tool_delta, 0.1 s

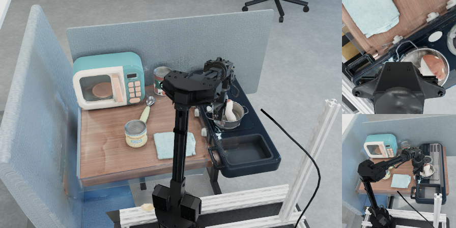R 141 653 714, 0 100 -2, 37 2 93, 20. Camera 763, 0 67 74, 100 0 0

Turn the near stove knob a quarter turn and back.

R532497499498497481501
